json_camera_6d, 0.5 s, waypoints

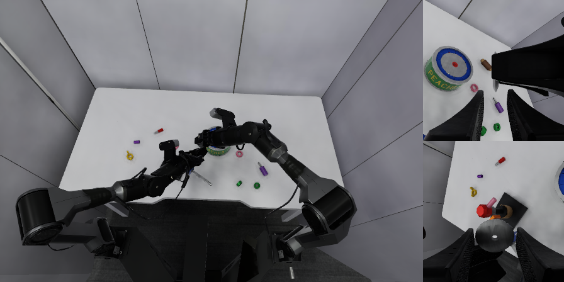R -28 1 792, -67 12 73, 74 11 66, 43. L -37 36 790, 62 -40 67, 69 -14 -71, 23. Camera 936, 2 -49 -87
{"right": {"position": [-0.028, 0.001, 0.792], "rotation": [0.000, -0.986, 0.165, 0.741, 0.111, 0.662], "gripper": 0.043}, "left": {"position": [-0.037, 0.036, 0.790], "rotation": [-0.376, -0.908, -0.186, 0.686, -0.138, -0.714], "gripper": 0.023}}

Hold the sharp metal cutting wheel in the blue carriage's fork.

{"right": {"position": [-0.028, 0.001, 0.792], "rotation": [0.000, -0.986, 0.165, 0.741, 0.111, 0.662], "gripper": 0.000}, "left": {"position": [-0.028, 0.028, 0.799], "rotation": [-0.383, -0.905, -0.184, 0.685, -0.144, -0.715], "gripper": 0.022}}
